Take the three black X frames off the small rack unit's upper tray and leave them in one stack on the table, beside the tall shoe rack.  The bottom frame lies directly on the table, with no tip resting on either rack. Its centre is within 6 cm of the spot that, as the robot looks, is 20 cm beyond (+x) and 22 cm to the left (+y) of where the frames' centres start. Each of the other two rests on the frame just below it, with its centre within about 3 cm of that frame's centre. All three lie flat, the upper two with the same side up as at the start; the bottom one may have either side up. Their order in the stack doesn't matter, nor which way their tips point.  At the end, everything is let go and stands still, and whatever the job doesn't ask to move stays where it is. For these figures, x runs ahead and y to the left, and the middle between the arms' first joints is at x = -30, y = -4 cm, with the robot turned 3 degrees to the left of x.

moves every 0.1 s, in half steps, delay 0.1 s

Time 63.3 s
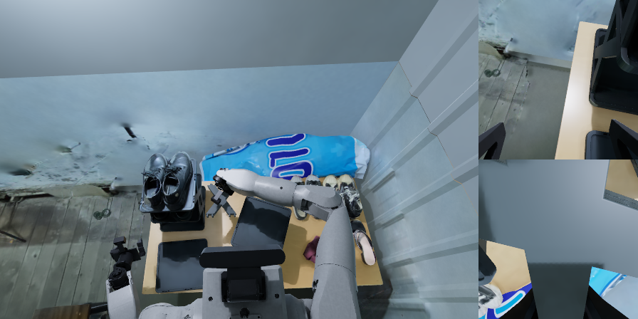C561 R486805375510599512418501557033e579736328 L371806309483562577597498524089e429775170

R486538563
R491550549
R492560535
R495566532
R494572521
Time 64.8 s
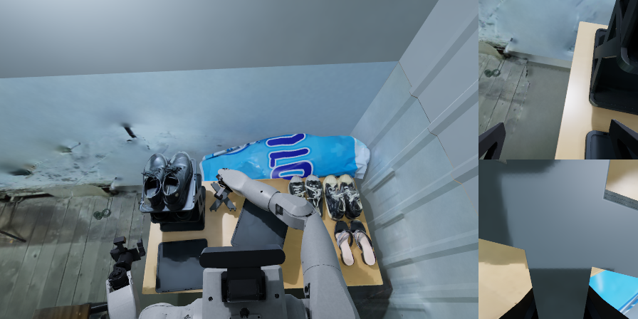C561 R485845395509599512418501558033e556751321 L371806309483562577597498524089e429775170

R492540497e466524480
R493538491
R493524493
R492516497
R494516499
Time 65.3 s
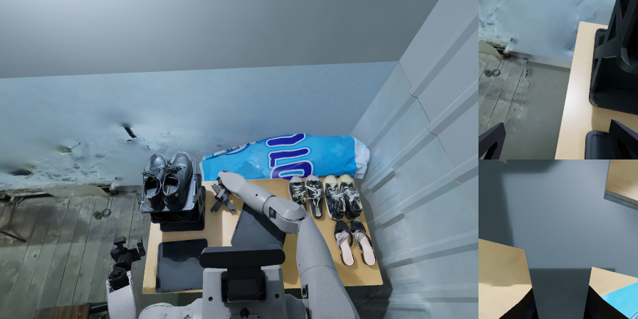C561 R485853394510599512418501557033e550754318 L371806309483562577597498524089e429775170

R496516500
R496514500
R494516495
R494516495
R494514495
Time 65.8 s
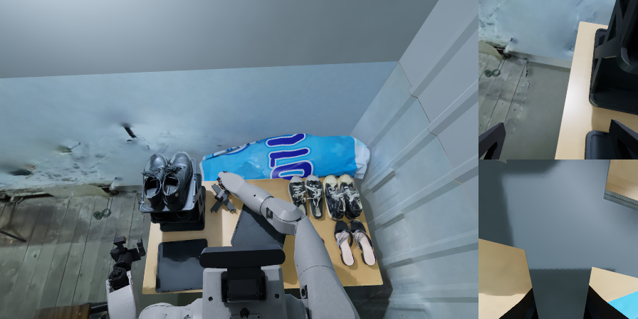C561 R485856395509599512418500558033e547755317 L371806309483562577597498524089e429775170

R496506498
R496502498
hold
hold
R496500500
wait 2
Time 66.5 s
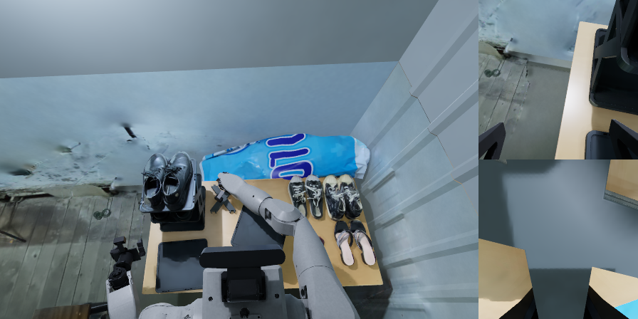C561 R484857395509599512418501557033e546755317 L371806309483562577597498524089e429775170

hold
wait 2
R500500500500500500523
R500500500500500500523
R500500500500500500520
hold
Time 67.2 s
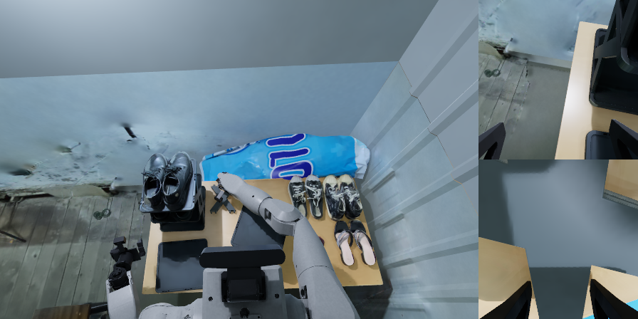C561 R484857395509599512418501557053e547755317 L371806309483562577597498524089e429775170

hold
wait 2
R500462500
R500426500
R501392506
R510374521
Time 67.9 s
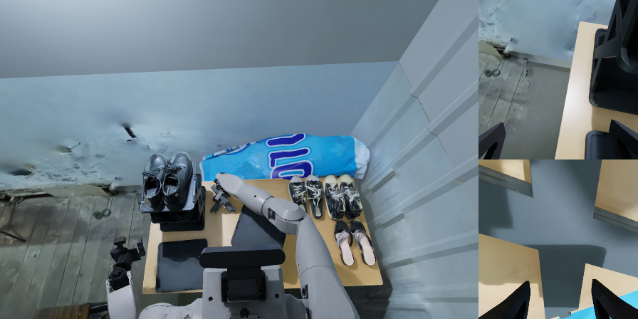C561 R482846392509599511417502556053e552754319 L371806309483562577597498524089e429775170

R514418521
R509470513
R508502499
R503510490
R500504496
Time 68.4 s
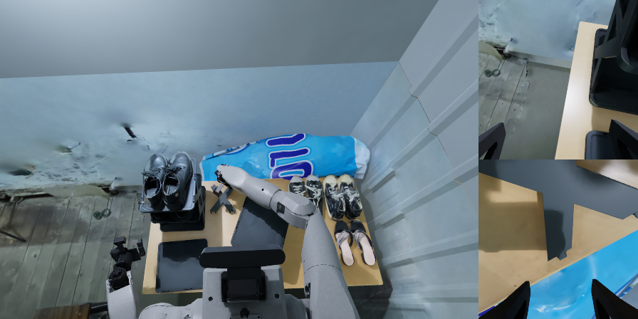C561 R484836395510599513418501557053e559749323 L371806309483562577597498524089e429775170

R500496502
R502496504
R500496502
hold
hold
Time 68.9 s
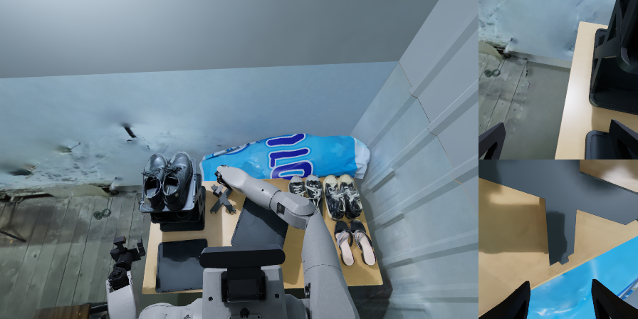C561 R484836395510599512418501557053e559749322 L371806309483562577597498524089e429775170

hold
hold
hold
hold
hold
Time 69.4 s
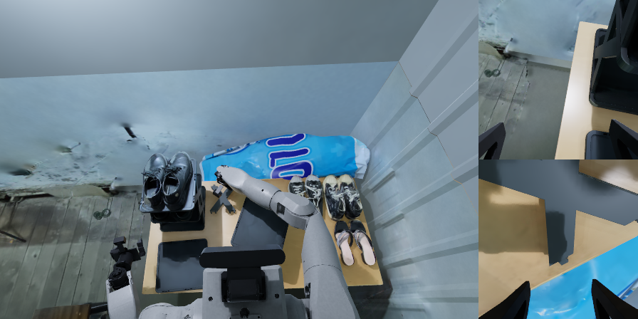C561 R484836395510599512418501557053e559749322 L371806309483562577597498524089e429775170

hold
hold
hold
hold
hold
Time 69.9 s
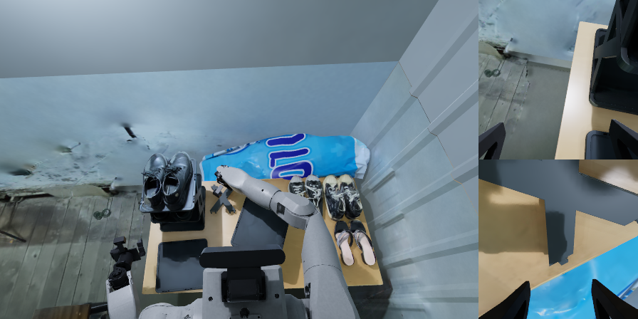C561 R484836395510599512418501557053e559749322 L371806309483562577597498524089e429775170

done
